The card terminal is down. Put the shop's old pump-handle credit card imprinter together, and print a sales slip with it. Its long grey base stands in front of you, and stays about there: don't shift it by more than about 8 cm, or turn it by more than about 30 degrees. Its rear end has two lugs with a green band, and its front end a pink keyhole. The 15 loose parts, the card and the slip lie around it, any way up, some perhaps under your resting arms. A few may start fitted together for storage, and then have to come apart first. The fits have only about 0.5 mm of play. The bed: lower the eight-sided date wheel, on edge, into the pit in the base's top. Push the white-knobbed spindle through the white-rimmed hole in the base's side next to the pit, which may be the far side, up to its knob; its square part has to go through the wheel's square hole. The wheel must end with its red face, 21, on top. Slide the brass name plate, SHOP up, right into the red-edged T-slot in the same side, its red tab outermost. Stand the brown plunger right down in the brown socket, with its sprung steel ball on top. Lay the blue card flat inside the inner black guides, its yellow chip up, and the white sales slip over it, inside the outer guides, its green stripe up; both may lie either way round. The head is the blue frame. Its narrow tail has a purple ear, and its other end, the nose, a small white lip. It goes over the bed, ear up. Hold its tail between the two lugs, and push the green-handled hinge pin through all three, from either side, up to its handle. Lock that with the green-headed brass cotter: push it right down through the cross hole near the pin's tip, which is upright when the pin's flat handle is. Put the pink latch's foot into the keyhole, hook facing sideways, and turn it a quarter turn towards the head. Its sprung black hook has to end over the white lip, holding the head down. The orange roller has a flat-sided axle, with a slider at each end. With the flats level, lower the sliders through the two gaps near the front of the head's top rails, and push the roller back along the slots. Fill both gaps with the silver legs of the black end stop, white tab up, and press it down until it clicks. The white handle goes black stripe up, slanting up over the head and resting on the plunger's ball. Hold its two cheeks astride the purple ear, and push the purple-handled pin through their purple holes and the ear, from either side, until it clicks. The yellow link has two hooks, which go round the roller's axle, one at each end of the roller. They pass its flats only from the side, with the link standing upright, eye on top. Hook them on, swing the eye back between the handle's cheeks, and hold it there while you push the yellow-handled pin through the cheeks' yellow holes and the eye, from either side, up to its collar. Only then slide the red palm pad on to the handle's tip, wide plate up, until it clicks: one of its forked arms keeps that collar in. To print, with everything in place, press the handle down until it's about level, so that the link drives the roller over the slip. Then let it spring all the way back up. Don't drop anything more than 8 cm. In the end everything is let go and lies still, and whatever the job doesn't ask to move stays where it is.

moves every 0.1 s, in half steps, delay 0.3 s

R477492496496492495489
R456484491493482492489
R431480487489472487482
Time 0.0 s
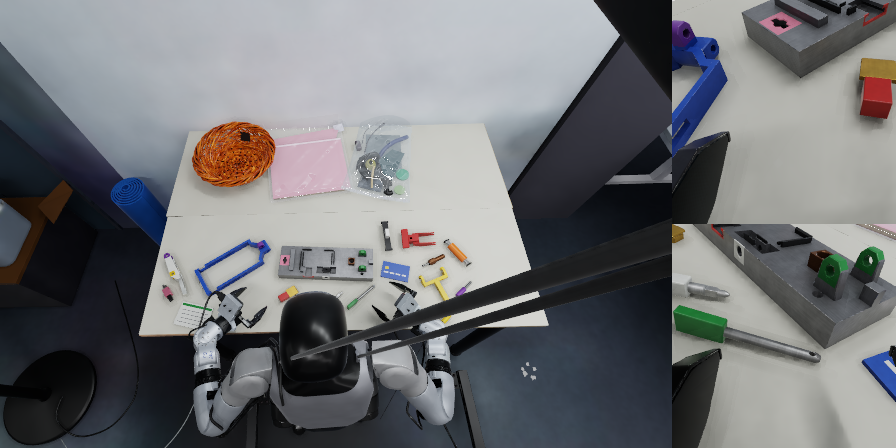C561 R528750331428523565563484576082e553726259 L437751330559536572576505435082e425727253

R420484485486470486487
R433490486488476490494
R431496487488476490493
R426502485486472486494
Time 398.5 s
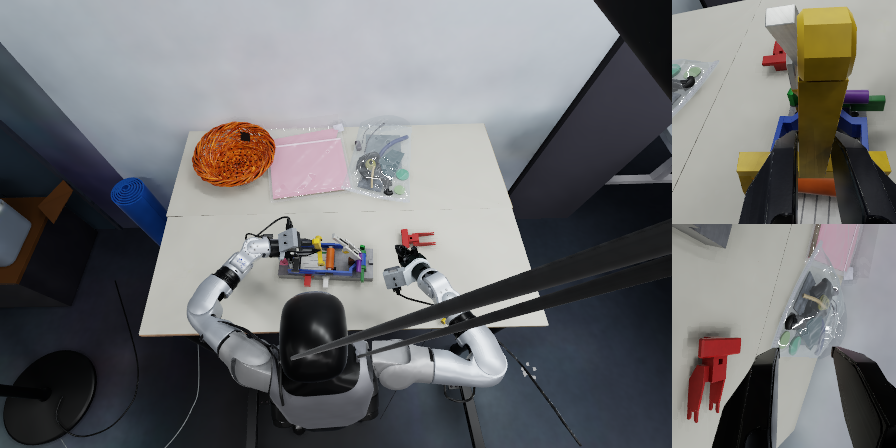C561 R541722353469555578466417545025e572692276 L486724356593534509506511401014e423702310

R573490520506516457500 L496528512493508505490
R558490517505512468500 L495518510
R550490514505512473500 L498506507
R545490513502510476500 L500498504
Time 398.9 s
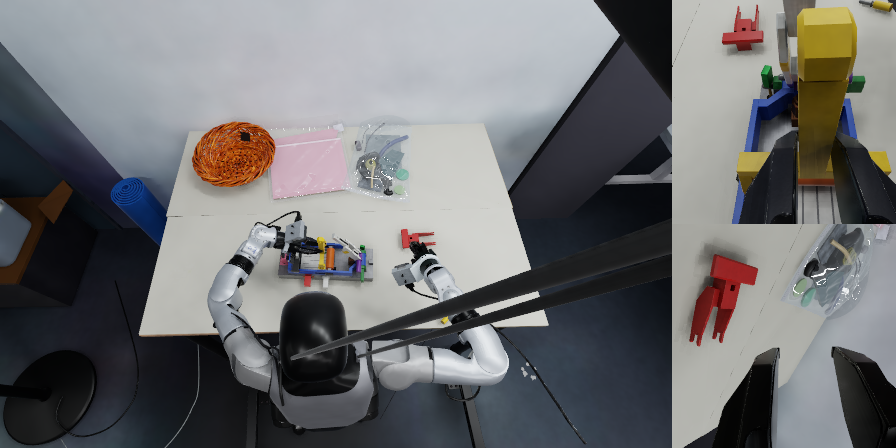C561 R553722356492559580449429547025e572689277 L486731358592539495495499400014e431704316

R542492510502510478500 L501494502
R538494510502508482500 L501494504
R531494508503506484500 L501494504
R529494509503506486500 L501494504
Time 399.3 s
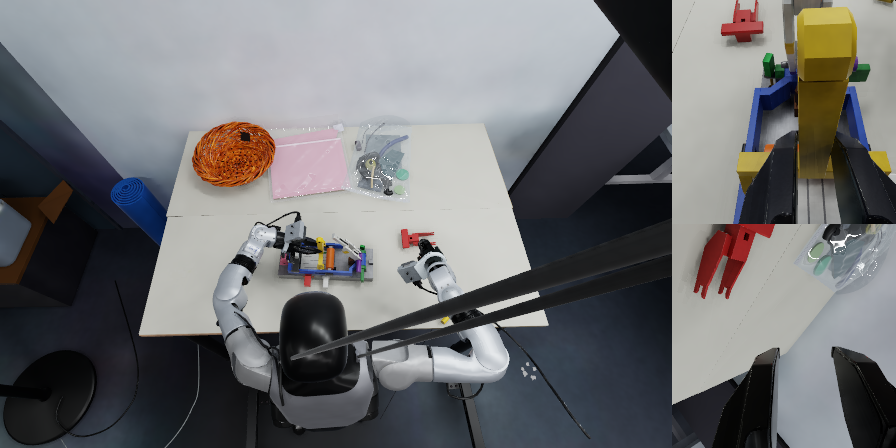C561 R558722357502559581442435549025e571688278 L486732358592539495495499400014e433705316

R529492509503506486500 L503494501
R531492508503508484500 L503494501
R528492507501506487500 L503494501
R522492507501506491500 L503496501
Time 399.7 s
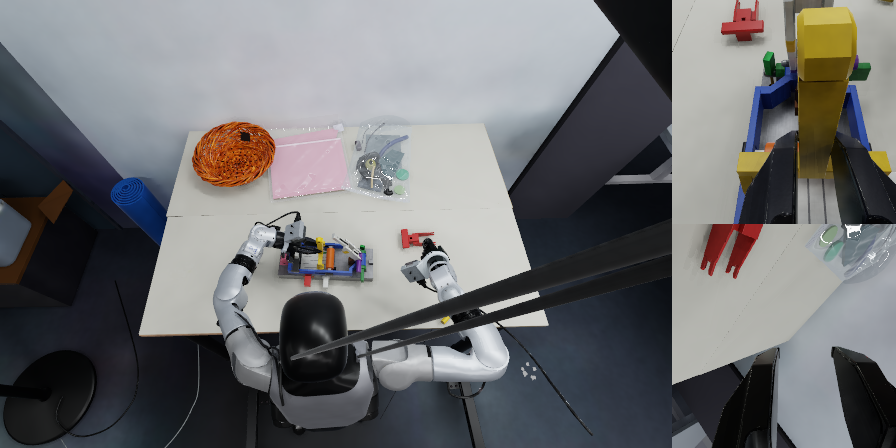C561 R561722358507558581439438550025e571687278 L485732359592540495495499400014e433705317

R517492505502504493500
R512492504502504495500
R512492504
R512492504
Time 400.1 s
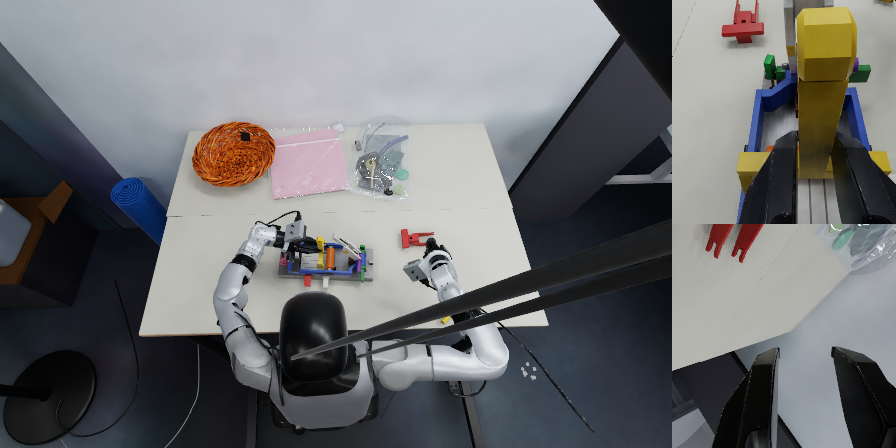C561 R563722358511558581437441551025e571686279 L486732359592539495495499400014e433705317

R508494504
R506494504
R503496503
R503498501
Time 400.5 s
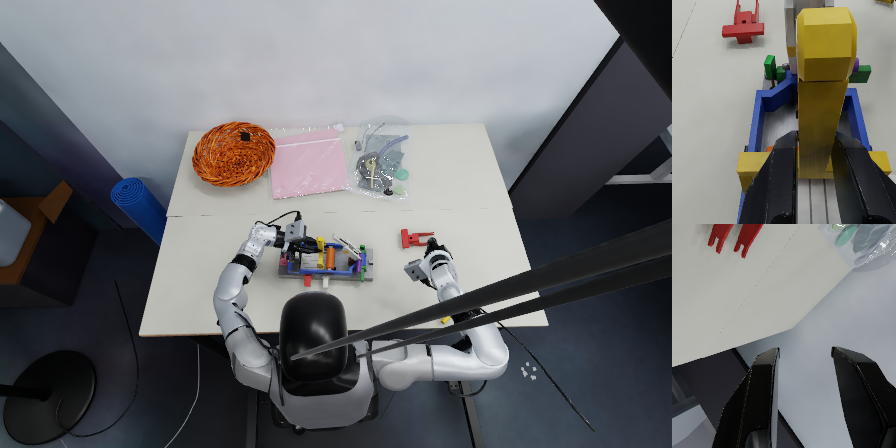C561 R564722358512558581437441551025e571686279 L486732359592539495495499400014e433705317

hold
hold
hold
L500502500498500501490
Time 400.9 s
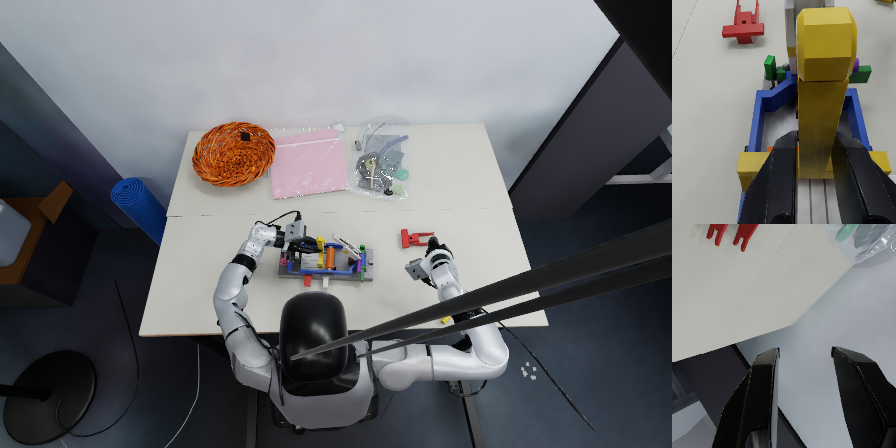C561 R564722359513557581437441551025e571686279 L486732359592539495495499400014e433705317

L502506499
L502510499
L500510500
L499512498
L499516498499502503490
L499520498
L497522499
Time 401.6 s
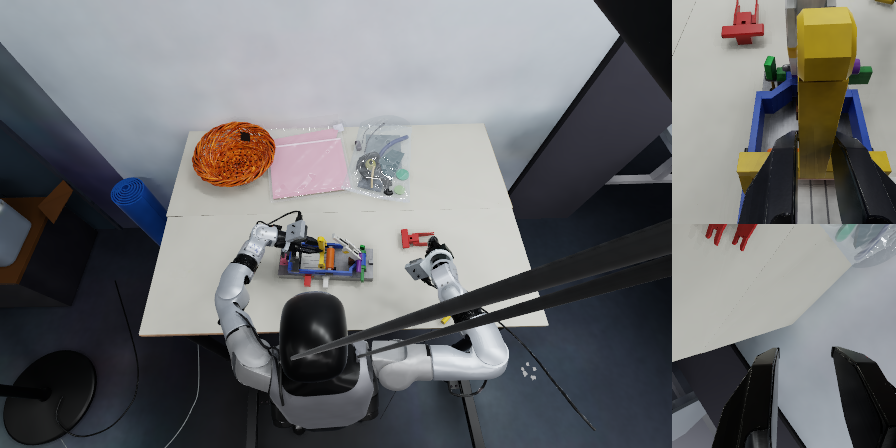C561 R564722359513557581437441551025e571686279 L487733359592539495495499400014e434705317

L495522498
L497524497
L497524497
L499524498
